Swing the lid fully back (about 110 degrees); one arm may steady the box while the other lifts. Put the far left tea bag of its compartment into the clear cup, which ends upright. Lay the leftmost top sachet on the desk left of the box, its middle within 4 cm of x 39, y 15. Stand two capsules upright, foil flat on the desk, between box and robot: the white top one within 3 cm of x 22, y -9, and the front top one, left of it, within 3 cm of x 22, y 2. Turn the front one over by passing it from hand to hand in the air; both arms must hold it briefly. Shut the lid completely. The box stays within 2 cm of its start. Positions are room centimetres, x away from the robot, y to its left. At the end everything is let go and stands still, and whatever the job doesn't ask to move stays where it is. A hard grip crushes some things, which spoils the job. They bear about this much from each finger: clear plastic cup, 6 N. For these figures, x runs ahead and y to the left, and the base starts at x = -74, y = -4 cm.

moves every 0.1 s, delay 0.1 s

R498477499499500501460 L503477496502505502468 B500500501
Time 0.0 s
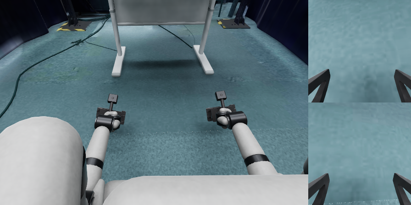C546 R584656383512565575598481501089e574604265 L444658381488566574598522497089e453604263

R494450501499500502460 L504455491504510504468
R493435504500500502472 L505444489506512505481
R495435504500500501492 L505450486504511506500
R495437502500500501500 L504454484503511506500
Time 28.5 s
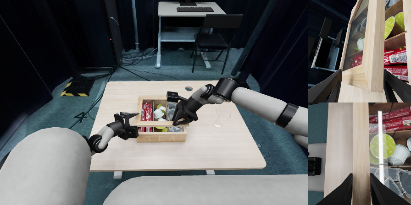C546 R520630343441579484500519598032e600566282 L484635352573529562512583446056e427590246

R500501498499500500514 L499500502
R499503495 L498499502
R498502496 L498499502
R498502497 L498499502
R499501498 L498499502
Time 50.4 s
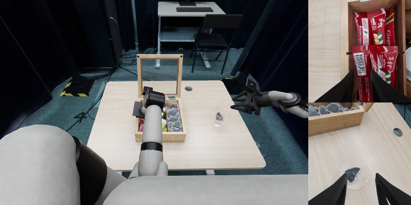C546 R585621362437564544541478589039e620555257 L485646369481586548597522498023e493602268

L500506499
L499506499
L499508498
L498508498
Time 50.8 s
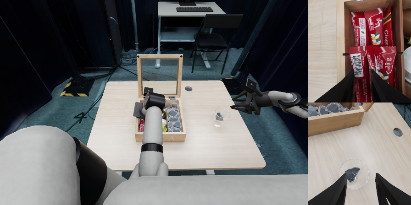C546 R585621362437564544541478589039e620555257 L486648369482586549598522497023e493602267

L498506497
L498506496
L498505496
L497505496
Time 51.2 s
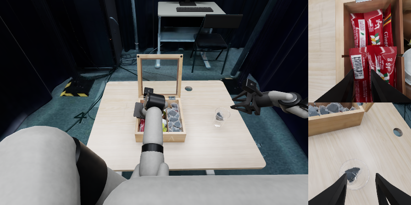C546 R585621362437564544541478589039e620555257 L486648369482585549598522497023e493602267

L497505496
L497505496
L498504496
L499503497
L499503497
L499502498
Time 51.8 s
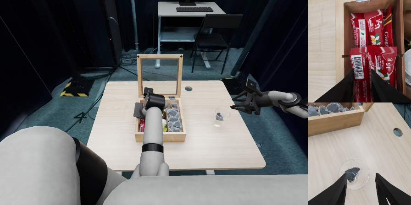C546 R585621362437564544541478589039e620555257 L486648370482585549598522498023e493602267

L499502498
L499502498
L499502498
L499502498
L499501498
L499501498
L499501498
L499501498
L500501498
L500501498
hold
L500501498499500501495
L500501498499500501495
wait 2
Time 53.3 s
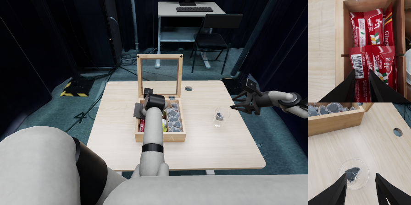C546 R585621362437564544541478589039e620555257 L486649369482585549597522498018e494602267

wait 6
L500500499500500500514
L500500499500500500514
L501500499499500499508
hold
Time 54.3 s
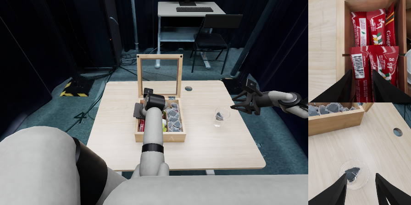C546 R585621362437564544541478589039e620555257 L485649369481585549597523498028e494602267

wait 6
L502499500
L504498500
L505495501
L505493502
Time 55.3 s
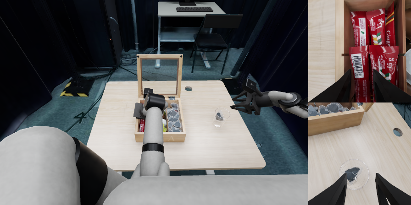C546 R585621362437564544541478589039e620555257 L486649369481586548597522499030e494602268

L505489503
L505484504
L502485504502501500495
L499486505503501500495
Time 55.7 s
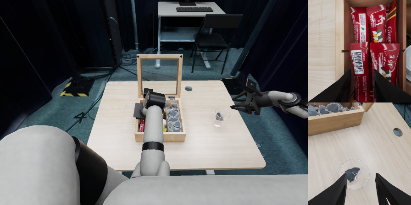C546 R585621362437564544541478589039e620555257 L485649367481587545597522499029e494602268

L500487505503501500495
L502487506
L502487507
L503487507
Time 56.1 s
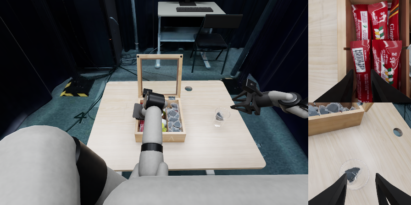C546 R585621362437564544541478589039e620555257 L485649367481587545597522498024e493602268

L502487507
L502490507
L502494504
L502495503
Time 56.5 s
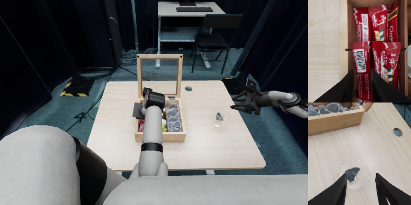C546 R585621362437564544541478589039e620555257 L485647367481587546597523498024e493602268

L502496503
L501497502
hold
hold
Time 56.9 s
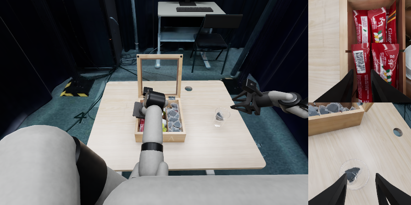C546 R585621362437564544541478589039e620555257 L485647368481586547597522498024e493602268

L500500500
L499501500
L499504500
L499506500
L499507499
L499509498
L498510497
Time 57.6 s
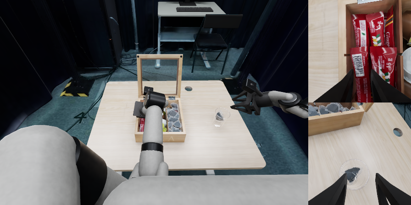C546 R585621362437564544541478589039e620555257 L486647369482585549597523497024e493602268

L497510497
L497506497
L498504498
L498504497
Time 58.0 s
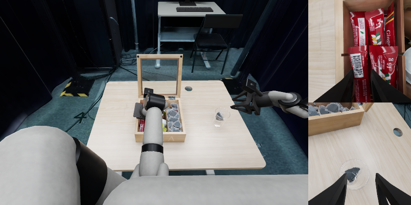C546 R585621362437564544541478589039e620555257 L486649369481585549597523497024e493602267

L498504497
L498504497
L497504497
L497503498
L499502499
hold
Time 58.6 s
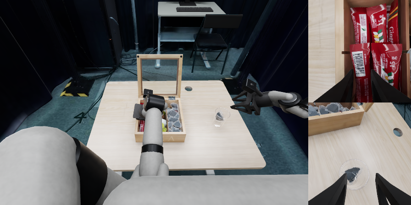C546 R585621362437564544541478589039e620555257 L485650368481586548597523498024e493602267

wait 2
L500499500500500500495
L500499500500500500495
L500498500500500500495
L500499500500500500495
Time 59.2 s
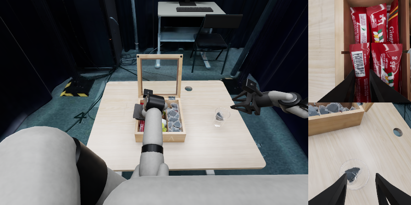C546 R585621362437564544541478589039e620555257 L485650368481586548597523498019e493602267

L500499500500500500495
L500498500500500500495
L500499500500500500495
L501499500500500500495
